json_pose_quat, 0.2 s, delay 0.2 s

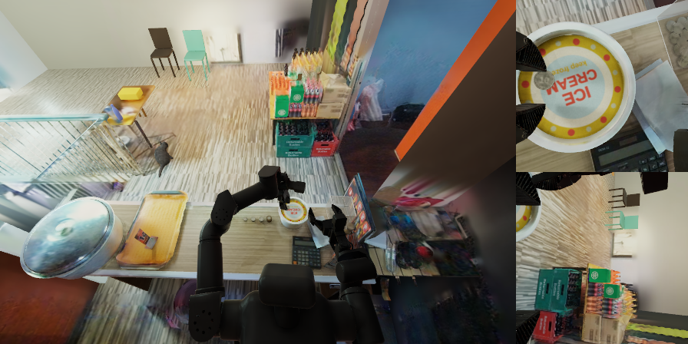R 478 -222 219, 96 14 -25, 15 -99 1, 105. L 530 -61 140, -9 -25 -96, -94 34 0, 35. Camera -42 60 1149, 62 3 -78, 1 -100 -3
{"right": {"position": [0.478, -0.222, 0.219], "rotation": [0.042, -0.788, -0.062, -0.611], "gripper": 0.105}, "left": {"position": [0.530, -0.061, 0.140], "rotation": [0.110, 0.568, -0.812, 0.079], "gripper": 0.035}}

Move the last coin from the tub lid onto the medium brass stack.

{"left": {"position": [0.532, -0.078, 0.134], "rotation": [0.108, 0.568, -0.812, 0.076], "gripper": 0.037}}
